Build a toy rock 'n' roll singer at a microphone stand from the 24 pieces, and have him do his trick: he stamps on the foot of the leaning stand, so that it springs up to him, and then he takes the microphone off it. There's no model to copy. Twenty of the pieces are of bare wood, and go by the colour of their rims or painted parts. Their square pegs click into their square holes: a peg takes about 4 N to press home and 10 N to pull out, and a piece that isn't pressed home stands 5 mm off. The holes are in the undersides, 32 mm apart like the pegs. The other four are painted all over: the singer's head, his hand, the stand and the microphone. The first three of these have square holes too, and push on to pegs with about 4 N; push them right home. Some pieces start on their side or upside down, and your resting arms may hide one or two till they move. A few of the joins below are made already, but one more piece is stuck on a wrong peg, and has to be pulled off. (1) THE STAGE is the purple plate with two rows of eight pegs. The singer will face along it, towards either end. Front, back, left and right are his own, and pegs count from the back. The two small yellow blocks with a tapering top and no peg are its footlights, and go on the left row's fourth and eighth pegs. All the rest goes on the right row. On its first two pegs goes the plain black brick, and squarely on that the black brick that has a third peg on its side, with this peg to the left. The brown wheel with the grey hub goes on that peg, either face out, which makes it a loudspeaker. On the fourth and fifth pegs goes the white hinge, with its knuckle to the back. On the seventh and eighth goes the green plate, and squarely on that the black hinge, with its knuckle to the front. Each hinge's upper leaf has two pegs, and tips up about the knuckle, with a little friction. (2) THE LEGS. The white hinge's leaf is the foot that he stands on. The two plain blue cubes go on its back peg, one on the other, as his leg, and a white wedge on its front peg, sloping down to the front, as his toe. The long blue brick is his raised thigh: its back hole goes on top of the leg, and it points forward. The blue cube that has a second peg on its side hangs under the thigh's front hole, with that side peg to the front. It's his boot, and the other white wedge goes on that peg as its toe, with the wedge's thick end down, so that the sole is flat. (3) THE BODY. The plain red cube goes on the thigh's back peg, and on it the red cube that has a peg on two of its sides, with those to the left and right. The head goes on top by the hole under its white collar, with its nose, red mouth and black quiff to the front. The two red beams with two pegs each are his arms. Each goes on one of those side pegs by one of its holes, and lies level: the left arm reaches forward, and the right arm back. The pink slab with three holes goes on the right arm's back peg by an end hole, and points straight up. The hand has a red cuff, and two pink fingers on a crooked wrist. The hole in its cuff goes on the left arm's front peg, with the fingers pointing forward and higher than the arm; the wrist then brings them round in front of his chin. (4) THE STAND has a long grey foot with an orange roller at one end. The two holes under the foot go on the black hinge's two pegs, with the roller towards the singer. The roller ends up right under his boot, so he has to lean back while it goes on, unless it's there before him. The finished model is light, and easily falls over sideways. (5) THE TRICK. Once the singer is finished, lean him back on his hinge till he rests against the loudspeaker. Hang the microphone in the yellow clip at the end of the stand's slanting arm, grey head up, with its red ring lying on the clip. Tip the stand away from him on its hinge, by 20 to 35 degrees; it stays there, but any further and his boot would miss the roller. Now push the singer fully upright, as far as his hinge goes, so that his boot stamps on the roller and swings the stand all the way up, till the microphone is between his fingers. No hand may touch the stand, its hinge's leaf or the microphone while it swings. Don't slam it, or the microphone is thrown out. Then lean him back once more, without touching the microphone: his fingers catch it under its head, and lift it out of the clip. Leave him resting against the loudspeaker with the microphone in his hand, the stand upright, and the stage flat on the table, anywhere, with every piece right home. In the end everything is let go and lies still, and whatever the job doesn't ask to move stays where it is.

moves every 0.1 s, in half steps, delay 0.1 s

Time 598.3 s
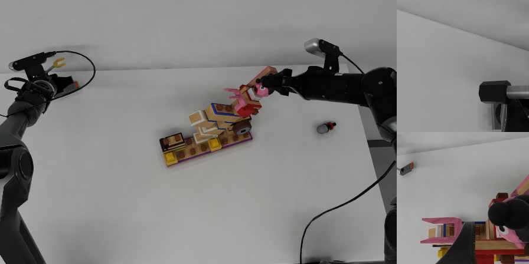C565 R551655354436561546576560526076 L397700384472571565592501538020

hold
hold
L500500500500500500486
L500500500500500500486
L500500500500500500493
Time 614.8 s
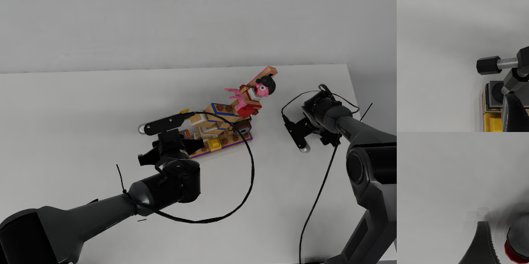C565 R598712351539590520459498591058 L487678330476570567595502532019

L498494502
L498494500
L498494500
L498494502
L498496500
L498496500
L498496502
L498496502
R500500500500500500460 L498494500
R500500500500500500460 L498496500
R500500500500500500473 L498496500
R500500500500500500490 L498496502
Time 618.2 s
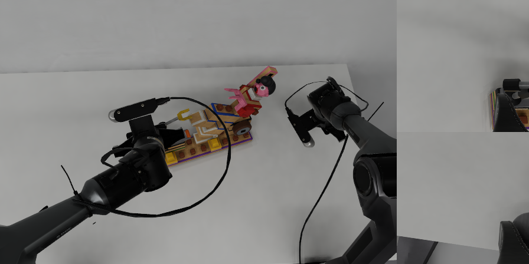C565 R596697350538590521461495592026 L475662327489578562596493526032

R448406463511510521490 L444448465499528484507
R448424461511512521490 L452460468503526486500
R442430463513512523490 L456464464507526488507
R438436463515514525490 L458466460511526488506
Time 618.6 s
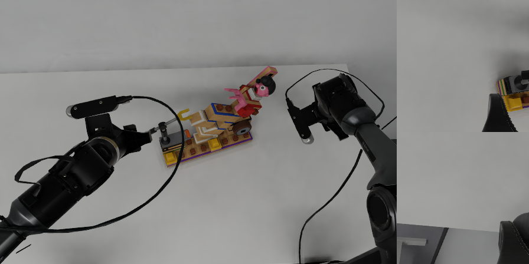C565 R588683345530592526467485593026 L465654321504579561598485512042

R438444463513514527490 L464468460512524491500
R434446465515516529490 L466470456516524491506
R430446467514516533490 L464472452520526493506
R439456473513514529490 L472478461520522493500
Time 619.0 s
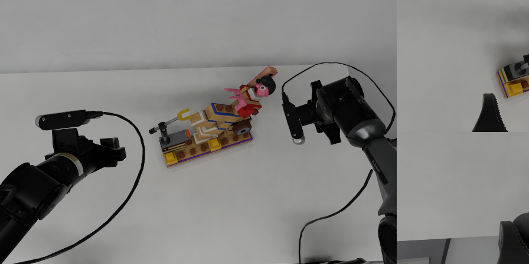C565 R578674340520593532478473594026 L457650312516574565598481498050

R437456477513514531490 L478478461524520495500
R431452479512514533490 L480478459530520495500
R439456483513512529490 L484480465528516497500
R433452487512512533490 L488476467532514500500
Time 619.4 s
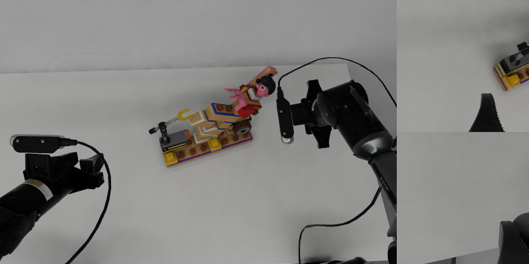C565 R569668337508593537490464593026 L453647304525565572597481484050

R426448488514512537490 L487470469536512500500
R434452493512510533490 L489474477530508499500
R428448495512510537490 L496480492520504499500
R422444496512510539490 L500486502510502496500
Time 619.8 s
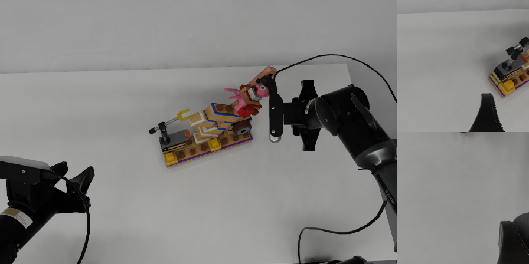C565 R560663335497592540502460592026 L451643299529554579596485475050

R432448499510508535490 L500490506506498496500
R428446499510508537490 L500492506506500498500
R422442498510510541490 L500494506504498496500
R430448499508508534490 L498494508
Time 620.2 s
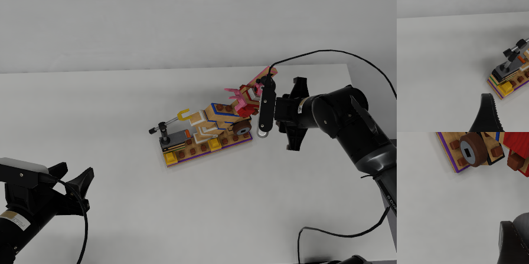C565 R549658334484589543514459590026 L451643299530553579595484474050

R426444498506508536490 L500492508
R420442500504508540490 L500492506
R428448501504506536490 L500492506
R424448502504504538490 L498492508504498498500
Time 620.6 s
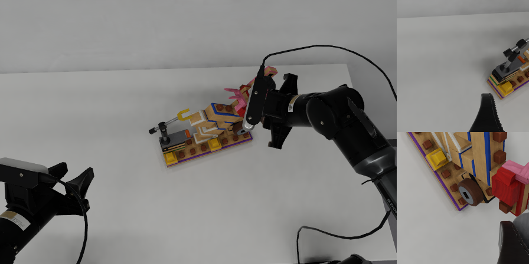C565 R539652334471584545525461589026 L451643299530553579595484474050

R416448502502504540490 L498492508
R424452504500504536490 L500492508
R420450504498504538490 L500494506
R416450504498502538490 L500494506
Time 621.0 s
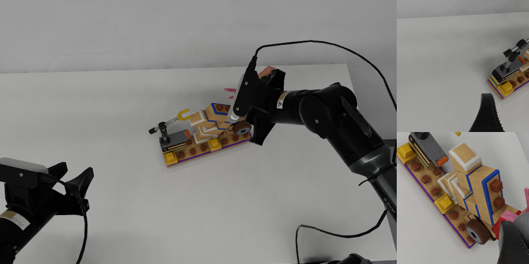C565 R528647334458579545534468588026 L451643299530553579595484474050

R420452504498502536490 L500492506504498498500
R416454504496502538490 L500494506
R410454506496500540490 L498494508
R418458506496500538490 L498492508504496498500
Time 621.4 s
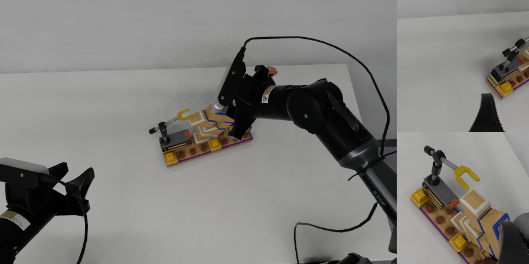C565 R515643335445572543540477589026 L451643298530553579595484474050

R416466508496500538490 L498492508504496498500
R409476512494498540490 L498492508504496496500
R415480512494498536490 L498492508506496496500
R439498511499498528490 L500492508506498496500
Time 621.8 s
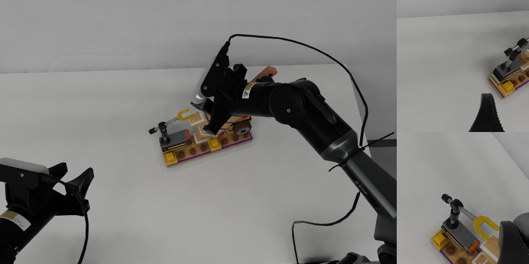C565 R502643336433563539543490590026 L451643298530553579595485474050

R462510508501498518490 L500492508504498496500
R478520507503498512490 L500492508
R484524505502500510490 L500492506
R486518503502500508490 L500492506
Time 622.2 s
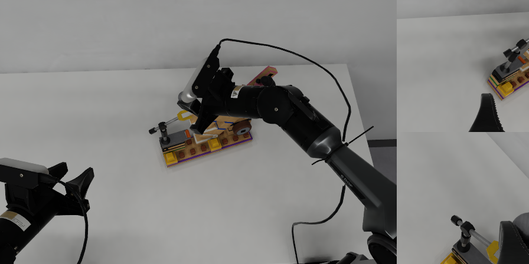C565 R498647337429559538543494590026 L451643299530553579595484474050

R488512505504500506490 L500492506
R490506504504500506490 L500492506
R492504504504500506490 L500492506
R494504502 L498492508
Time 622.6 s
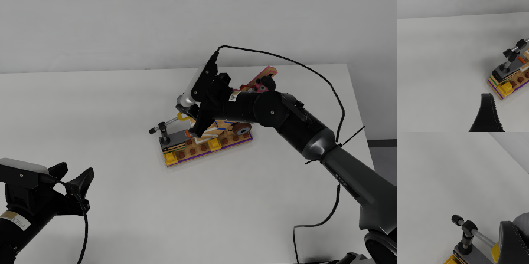C565 R497650338428558539544494590026 L451643299530553579595484474050

R496506502 L498492508
R496506502 L500492506
R496500502 L500492506
R496494502 L498492506
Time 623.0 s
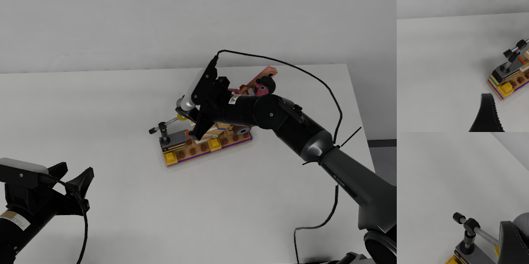C565 R497653337427557538543495590026 L451643299530553579595484474050

R496490502 L498492506
R496490502 L500492506
R496490502 L500492506
R496490502 L500494506
R496490502 L498492506
R496490502 L498492506
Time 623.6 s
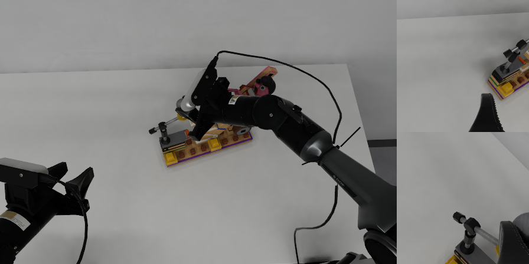C565 R497653338427557539543495590026 L451643299530553579595484474050

R496490502 L500494506
R498494502 L500494506
R498494502 L500492506
R500494502 L500494506
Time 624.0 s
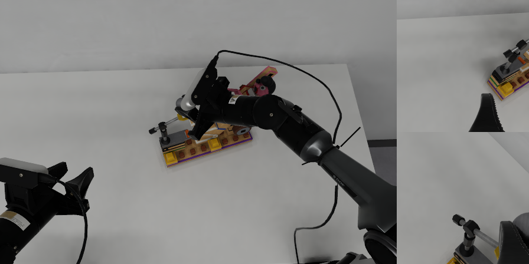C565 R497652338427556539544495590026 L451643299530553579595484474050

R500496502 L500494506
R498496500 L498492506
R498496500 L498492506
R498496500 L498494506
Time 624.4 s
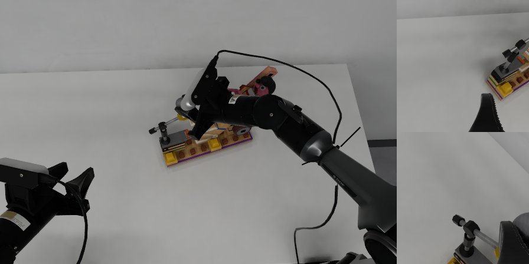C565 R497652338427556539544494590026 L451643299530553579595484474050

R500494500 L500492506
R500496500 L500494506
R500496502 L498494506
R500496500 L498492508
R498496500 L498492508
R500500498498498498490 L498492506
R500506494496496498490 L498492506
R500508498498496498490 L498494506
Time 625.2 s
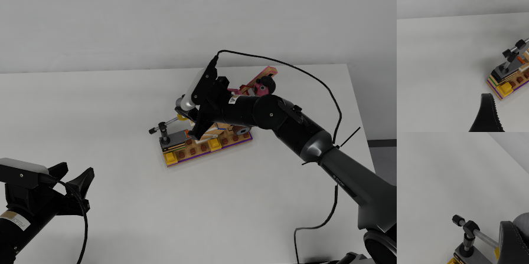C565 R497653338427556539543495590026 L451643299530553579595484474050

R500508504502498500490 L498492506
R502510506 L498492506
R504512504 L498492506
R504510504 L498494506
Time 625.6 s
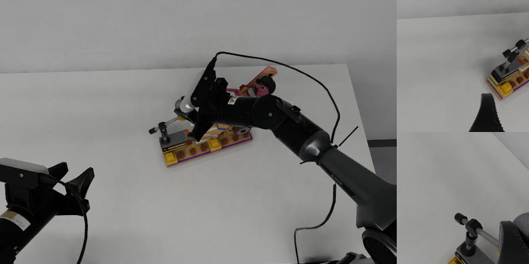C565 R496654338426556538542494590026 L451643299530553579595484474050

R506508504 L498494506
R506508502 L500492506
R506506500 L500494506
R506506500 L500494506
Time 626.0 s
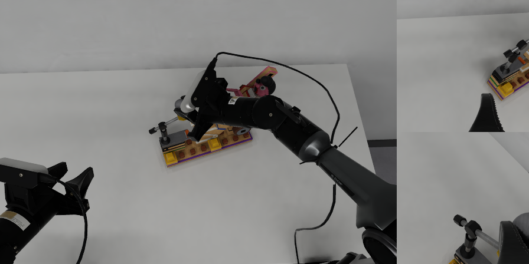C565 R496654338426555538542494590026 L451643299530553579595484475050

R506506500 L500492506
R506506502 L500494506
R506506502 L500494506
R506506500 L502494506
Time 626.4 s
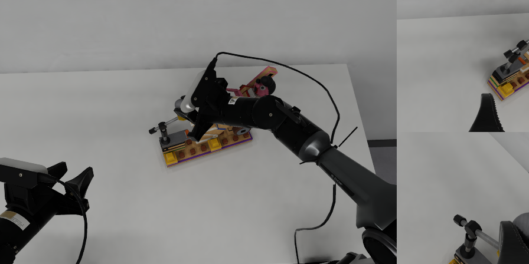C565 R496654338426555538542494590026 L451643299530553580595484475050

R506506500 L502494504
R504506500 L500494506
R504506500 L498494506
R506506500 L498494506
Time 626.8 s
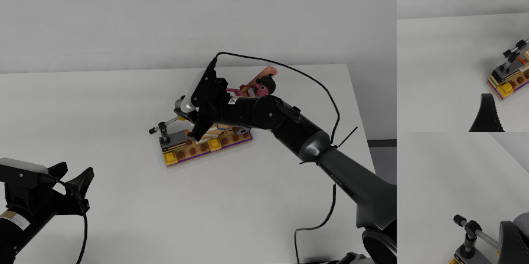C565 R496654338426555538542494590026 L451643299530553579595484474050

R506506502 L500494506
R504506502 L502494506
R506506500 L500494506
R506506500 L500494506
R506512502 L500494506
R508518502 L500494506
R508522502498502496490 L500494506
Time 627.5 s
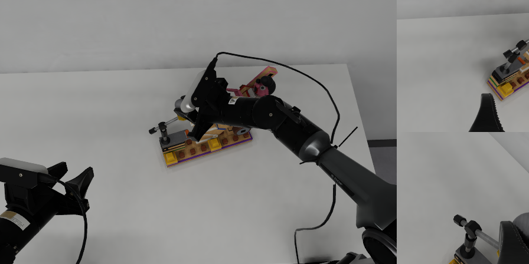C565 R496654338426555539543494590026 L451643299530553580595484475050

R510524502 L500494506
R510528502496502494490 L500494506
R510532502496500494490 L500494506
R508528500 L500494506
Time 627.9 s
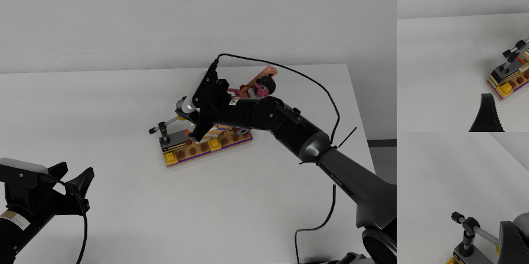C565 R497657338427557538543495590026 L451643299530553579595484474050

R506518502 L500494506
R504510502 L500494506
R504510502 L500494506
R502506500 L500494504
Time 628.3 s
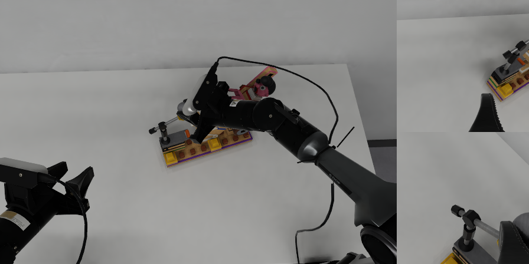C565 R498658338427556538543494590026 L451643299530552580595484475050

R500502498 L500496504
L500496504
L500494504
L500494504
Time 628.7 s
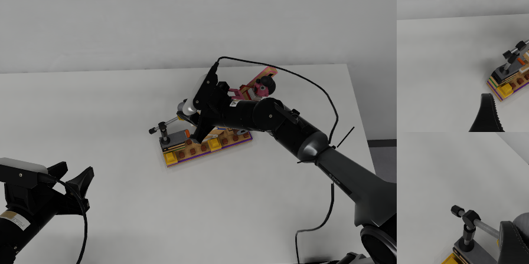C565 R498658338427556538543495590026 L451643299530552580595484475050

L500494504
L500494504
L500496504
L500496504
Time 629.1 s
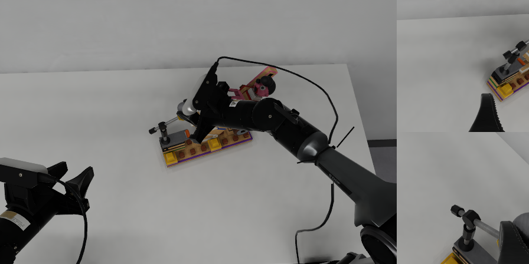C565 R498658338427557538543494590026 L451643299530552580595484475050

L500496504
hold
hold
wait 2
R500500498500500502520
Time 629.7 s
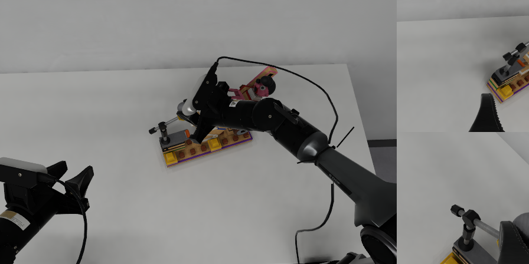C565 R498658338427557538543494590026 L451642299530552580595484475050

R500500498502500500520
R500500500500500500512
R500494502
R500492502
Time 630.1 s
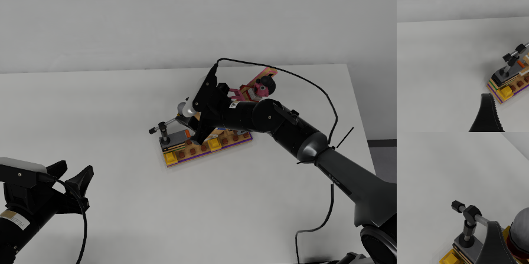C565 R498659338428558538543494590044 L451642299530551580595484475050

R498492502
R508486494
R519482487498500502500
R535470480
R547456474
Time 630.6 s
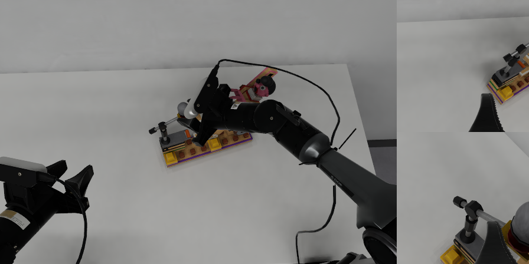C565 R500658336428559537542494591044 L451642299530551580595484475050

R538470454496512510500
R523492435493522516500
R513506437493524518500
R503522446493534520495
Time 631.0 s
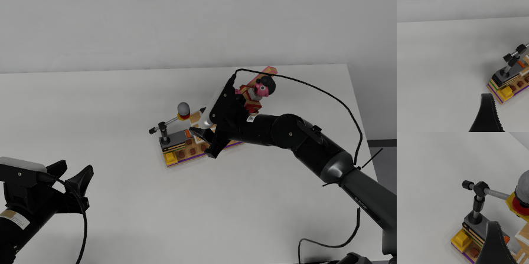C565 R506658326429558540548498588044 L451642299530551580595484475050

R500534456493542522495
R497544474495550520494
R498548490499552518500
R496538506505554516494
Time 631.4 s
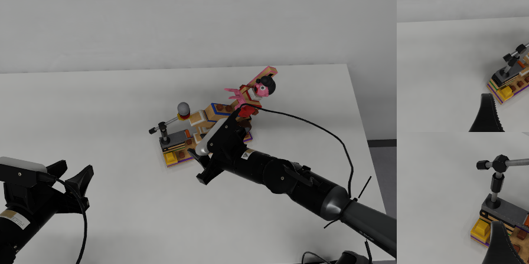C565 R505667319435554554566504575037 L451642299530551580595484475050

R491536516507554512495
R481530521512554511500
R471528523516554509500
R455522522520550509500
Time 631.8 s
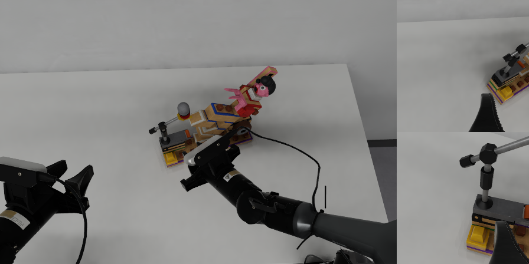C565 R501675320451549572583503555032 L451642299530551580595484475050

R447514521522544509500
R453508518520536509500
R467506524516526509500
R477502529510516508500
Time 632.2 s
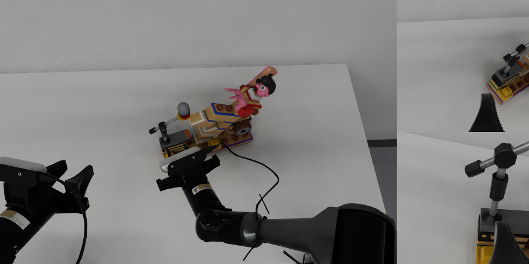C565 R493679323464539585592499539032 L451642299530551580595484475050

R483500529506512506500
R483498525506508506500
R489494525506508504500
R493494526506508504500
